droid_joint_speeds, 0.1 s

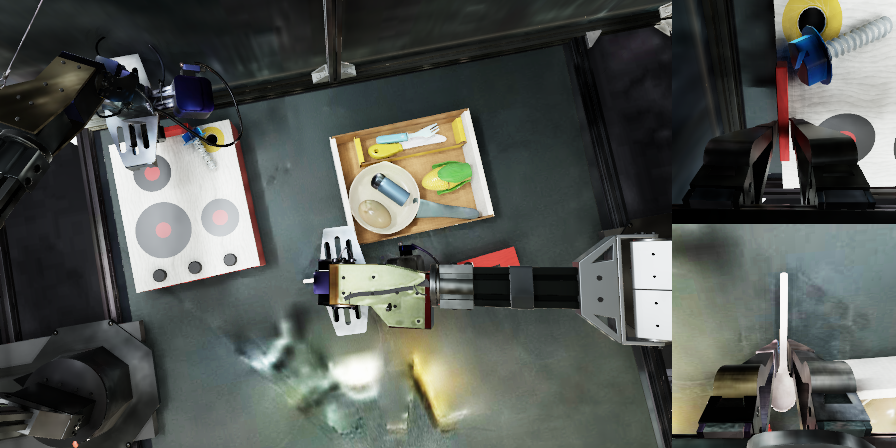R joints -11 42 -25 0 73 173, 99 52 33, 0 -1 -100, 100 -7 0, 4. L joints 63 17 8 1 64 62, 369 288 80, 1 0 -100, -100 0 -1, 8. Camera 131 54 767, 7 -2 -100, -19 -98 0

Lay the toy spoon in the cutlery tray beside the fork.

[-0.06, -0.19, -0.07, 0.00, 0.26, -0.05, 1.00, -0.01, -0.07, 0.04, -0.03, 0.04, 0.05, 1.00]
